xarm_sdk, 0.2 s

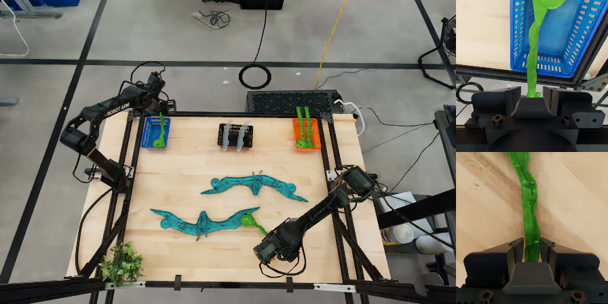R -211 -164 24, 2 2 -100, 65 -76 0, 17. L 318 321 102, 36 -1 -93, -11 99 -5, 31. Camera -299 12 1035, 42 0 -91, 1 -100 1
right.set_servo_cartesian([-210.6, -164.1, 24.3, -179.8, -1.6, 40.5])
right.set_gripper_position(182)
left.set_servo_cartesian([317.8, 321.5, 101.9, -176.8, 21.0, -172.7])
left.set_gripper_position(334)

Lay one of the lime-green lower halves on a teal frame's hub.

right.set_servo_cartesian([-209.5, -164.9, 20.2, -179.7, -1.3, 40.3])
right.set_gripper_position(0)
left.set_servo_cartesian([317.7, 321.5, 101.8, -176.8, 21.0, -172.7])
left.set_gripper_position(343)
